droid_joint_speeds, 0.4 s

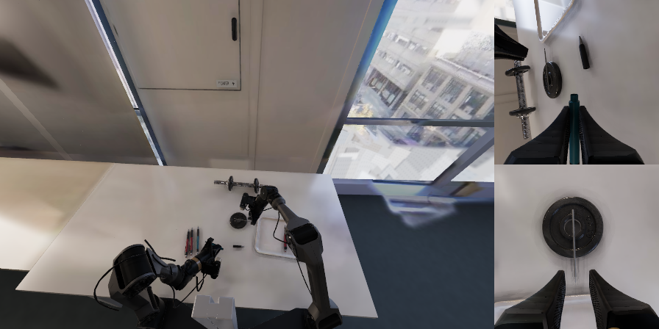R joints 25 127 -101 23 61 -67, 409 -39 73, 2 32 -95, 99 -15 -3, 26. L joints -51 94 -8 -17 -50 82, 235 104 67, 70 -44 -55, -53 18 -83, 9. Camera -100 -42 952, 71 4 -71, 6 -100 1

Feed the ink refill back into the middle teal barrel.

[0.00, 0.02, 0.06, 0.02, -0.07, -0.03, 0.74, -0.12, 0.01, -0.03, -0.14, 0.01, 0.03, 1.00]
